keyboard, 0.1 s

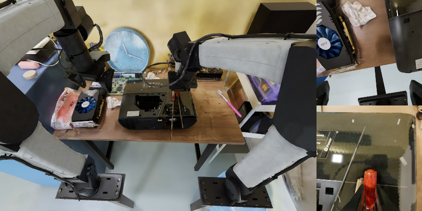R 70 417 424, -11 91 39, 99 8 9, 14. L -225 340 363, 0 100 5, 97 1 -24, 98. Camera 548, -2 78 63, 100 2 0

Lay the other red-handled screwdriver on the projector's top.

R> x14
